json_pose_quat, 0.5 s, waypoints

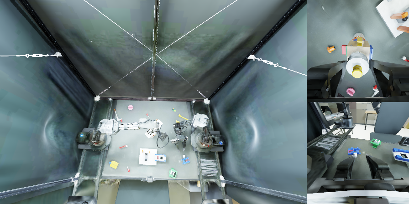R -86 -263 69, -94 -20 -27, -21 98 2, 35. L 46 -4 221, 6 2 -100, -74 67 -3, 41. Camera -196 16 1252, 43 -2 -90, 1 -100 3
{"right": {"position": [-0.086, -0.263, 0.069], "rotation": [0.600, 0.089, -0.793, 0.057], "gripper": 0.035}, "left": {"position": [0.046, -0.004, 0.221], "rotation": [0.032, -0.404, 0.914, -0.001], "gripper": 0.041}}

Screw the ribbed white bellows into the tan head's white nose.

{"right": {"position": [-0.090, -0.278, 0.053], "rotation": [0.602, 0.112, -0.786, 0.087], "gripper": 0.034}, "left": {"position": [0.044, -0.006, 0.220], "rotation": [0.032, -0.457, 0.889, -0.001], "gripper": 0.029}}
